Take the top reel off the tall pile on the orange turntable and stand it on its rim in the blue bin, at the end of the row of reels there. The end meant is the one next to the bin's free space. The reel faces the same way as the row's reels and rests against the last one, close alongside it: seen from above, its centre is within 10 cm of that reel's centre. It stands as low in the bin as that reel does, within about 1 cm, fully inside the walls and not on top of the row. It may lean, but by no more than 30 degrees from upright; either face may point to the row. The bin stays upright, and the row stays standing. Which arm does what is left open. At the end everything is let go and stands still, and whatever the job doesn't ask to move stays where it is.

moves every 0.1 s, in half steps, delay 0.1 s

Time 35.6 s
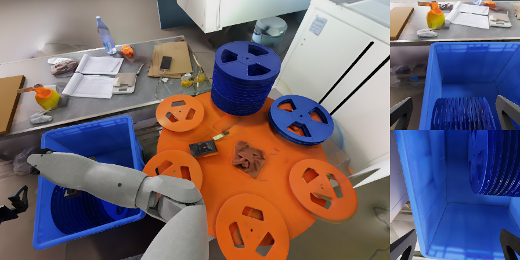C556 R389679315506597522404511474089e489636272 L340658292478535591597499523089e382650138 E500544

hold
hold
hold
hold
hold
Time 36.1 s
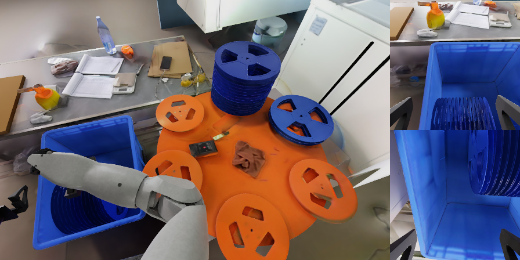C556 R389680316506597522404511474089e489636272 L340658292478535591597499523089e382650138 E500544

hold
hold
hold
hold
hold
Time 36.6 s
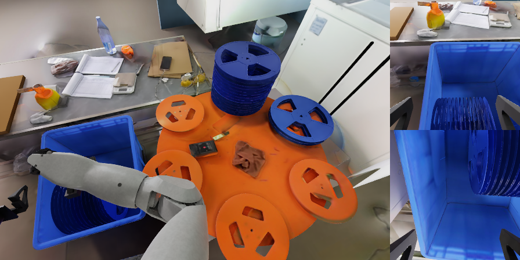C556 R389680316506597522404511474089e489636272 L340658292478535591597499523089e382650138 E500544

done
